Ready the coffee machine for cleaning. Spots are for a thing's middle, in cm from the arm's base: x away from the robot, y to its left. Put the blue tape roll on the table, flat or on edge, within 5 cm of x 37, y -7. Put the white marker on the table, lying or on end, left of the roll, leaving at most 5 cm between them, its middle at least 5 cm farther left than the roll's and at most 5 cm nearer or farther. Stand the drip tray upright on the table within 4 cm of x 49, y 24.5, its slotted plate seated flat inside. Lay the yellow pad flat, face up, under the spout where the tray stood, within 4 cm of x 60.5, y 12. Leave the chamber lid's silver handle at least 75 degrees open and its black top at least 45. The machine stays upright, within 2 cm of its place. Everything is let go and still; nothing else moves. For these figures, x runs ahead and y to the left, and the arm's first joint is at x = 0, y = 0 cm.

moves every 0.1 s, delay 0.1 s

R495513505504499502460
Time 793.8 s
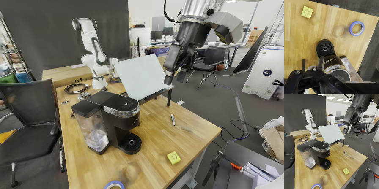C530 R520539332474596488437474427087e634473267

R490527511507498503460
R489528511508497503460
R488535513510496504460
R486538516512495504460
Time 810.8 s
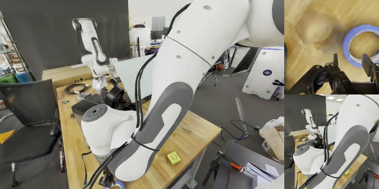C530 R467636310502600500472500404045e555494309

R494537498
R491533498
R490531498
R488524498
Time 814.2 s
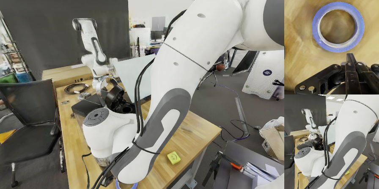C530 R464637311499600501471501404000e554495309

R506495496
R505495497
R504496498
R503497499
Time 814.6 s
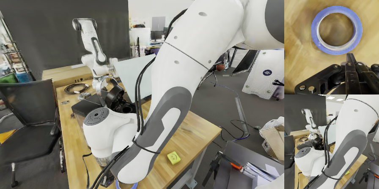C530 R466636310500600500470500404000e554494309

hold
hold
hold
hold
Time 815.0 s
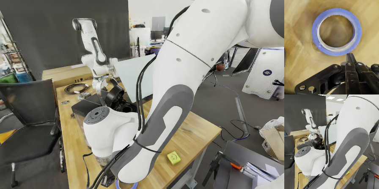C530 R466636309500600500471500404000e555494309

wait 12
R498501500500500500540
R498501500500500500540
R498501500500500500540
R498501500500500500532
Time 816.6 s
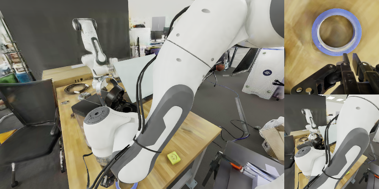C530 R466636309500600500471500404017e555494309

R498501500500500500523
R498501500500500500513
hold
hold
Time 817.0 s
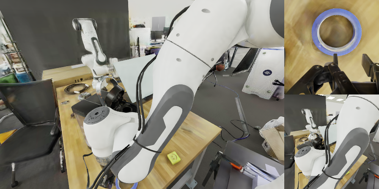C530 R466636309500600500471500404045e555494309

hold
hold
hold
hold
hold
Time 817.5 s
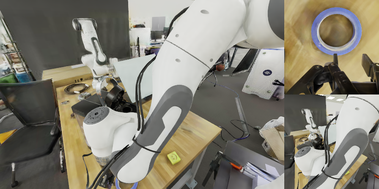C530 R466636310500600500471500404045e555494309

hold
R509501490
R518503479
R522514476
R523524476
R516528485
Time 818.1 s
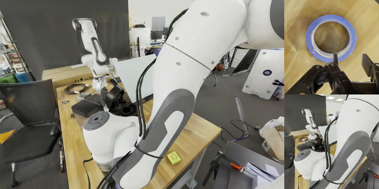C530 R469639305502600499473500404045e554494308

R510531494501502503500
R504528500501502503500
R502524502501502503500
R500516502502502503500
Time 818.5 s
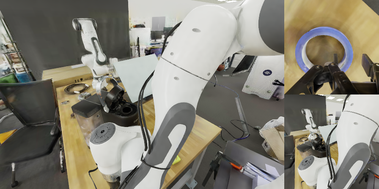C530 R473647302503600498473499404045e551497308

R497509501502502503500
R496504501502502503500
R495501501502502503500
R496501502502502503460
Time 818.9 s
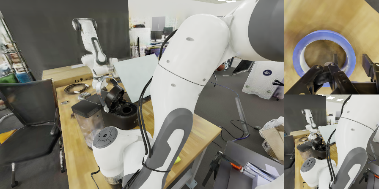C530 R473650302503600498473499404045e550499308

R496501502502502503460
R497501502501502503460
R498501501501501503468
R500501500500501502478
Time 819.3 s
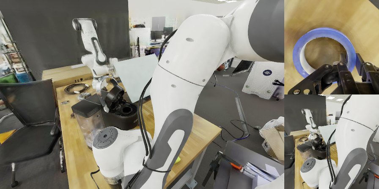C530 R472650302501600500472500404019e549499308

R502501499500500501483
R502501499500500501483
R502501499500500501483
R502501499
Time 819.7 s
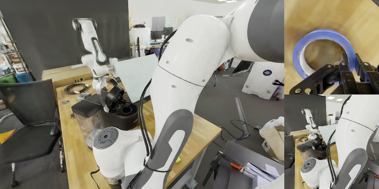C530 R472650302500600500471500404017e549499308

R502501499
R503501499
R503501499
R503497499
R503492499
R503484499
R503476499
R504467499
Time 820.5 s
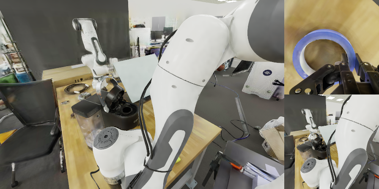C530 R471649303500600500471500404017e550499308

R506460498
R510460498
R513463499499500497490
R515472499499499496490
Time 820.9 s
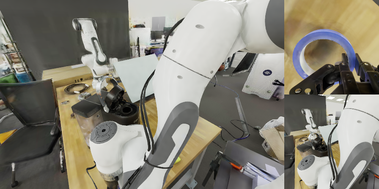C530 R469642303497600501471500404017e552495307

R515481499499499496490
R515487498498498496490
R514491498498498497490
R513491498498498497490
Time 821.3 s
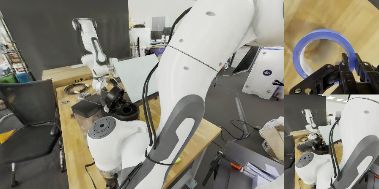C530 R469638303497600502470501405017e555492306

R512491498498498497490
R510491499499498497490
R507492500
R504495500
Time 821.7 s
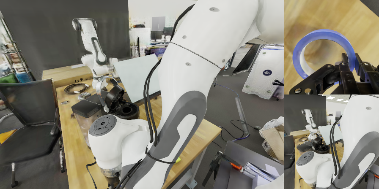C530 R472637302500600500471500404017e556491306

R502498499
hold
R499502500
R498502500
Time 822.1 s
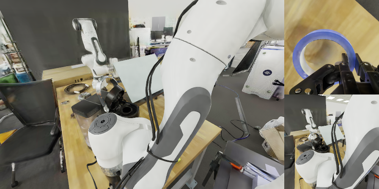C530 R473636302500600500472500404017e557490306

R498502501
R498502501
R498502501
R498502500
R498502500
R498502500
R498502500
R498502500
R498502500
R498502500
R497501501
R497501501
R497500501
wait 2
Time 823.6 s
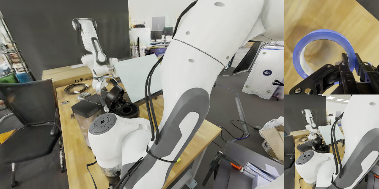C530 R472636302500600500472500404017e557490306

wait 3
R512500506500497501490
R524500512500494501490
R538500518500490501490
R547498522500488501490
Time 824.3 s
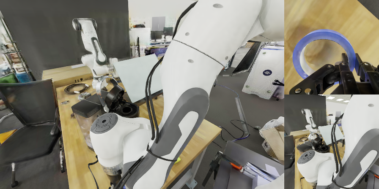C530 R474637304501600500474500404017e557490307

R550494523501487501490
R552491521501487502490
R552489519501486502490
R554489518501486502490
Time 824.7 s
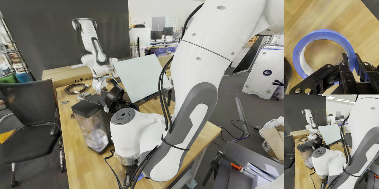C530 R486639312502600499484499401017e562488310

R542489512501489502490
R541489513501489502490
R542490513501488502490
R547490517501486502490
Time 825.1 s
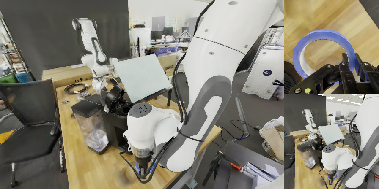C530 R497638317502600499494499400017e568484312

R538491513501489502490
R540491515502489502490
R541491515502488502490
R545491518502487502490
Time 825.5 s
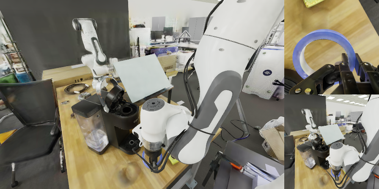C530 R507638323502600499503498400017e574481313

R537491514501489502490
R538491515501489502490
R539491516501488502490
R544491519502487502490
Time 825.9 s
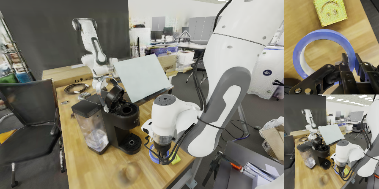C530 R518638329502600498513498401017e579479314

R535491514502490502490
R537491514502489502490
R538492515502488502490
R543492519502486502490
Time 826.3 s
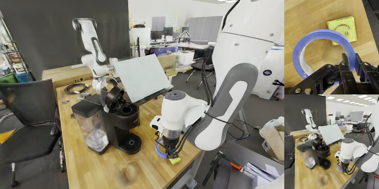C530 R527638335502600498522498402017e584478315

R535492514502489502490
R536493515502489502490
R537493515502488502490
R541494518502487502490
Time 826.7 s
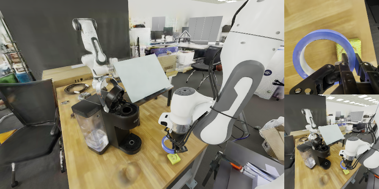C530 R537638342501600498531498405017e588477316

R533494513502489502490
R533502513502490502490
R530508511502490502490
R529512511502490502490
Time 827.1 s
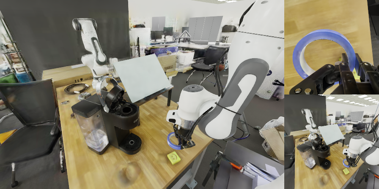C530 R547638348501600499540498408017e593476318

R523512508501492502490
R514516502500495502490
R505518498500496502490
R499518497500497502490
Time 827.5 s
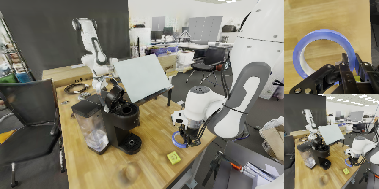C530 R555642351502600500546499411017e593478322

R496517497
R495515498
R495511499
R495510499
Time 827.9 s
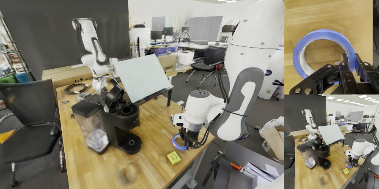C530 R556646351502600500548499412017e590481325

R495509498
R495510497
R495508496
R494505496500501503523
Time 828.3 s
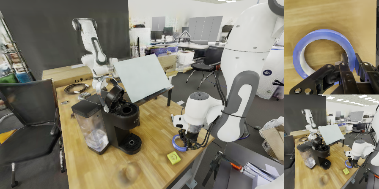C530 R556649352502600500548499412017e587483327

R494503497500501503523
R495502496500501502523
R495502496500501502515
R495501496500501502505
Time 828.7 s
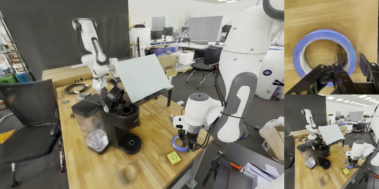C530 R556650352501600500548499412037e586484328

R496500496
R498500498
hold
hold
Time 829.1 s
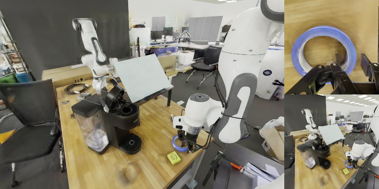C530 R555650351500600500547500412040e585485328

hold
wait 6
R499487500
R498475500
R494469504499501502500
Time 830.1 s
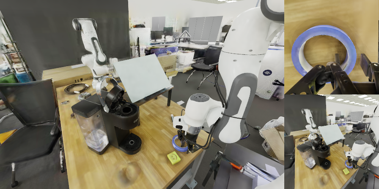C530 R554650351499600500547500412040e587484328

R495466508498502504500
R497468509497502505460
R498471508497502505460
R489476511495503508463
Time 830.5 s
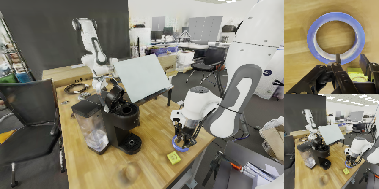C530 R548642354491600498543502410032e596481327

R480481513494505511473
R479486512493504511483
R472492515492504513493
R464495517491505515500
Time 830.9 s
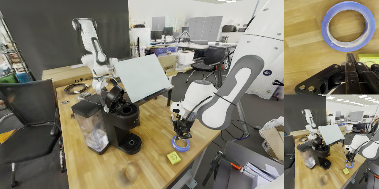C530 R542636358481598496537503407000e606480328

R464497516491504514500
R460498517490505516500
R457497519490505517500
R460497517491505516500
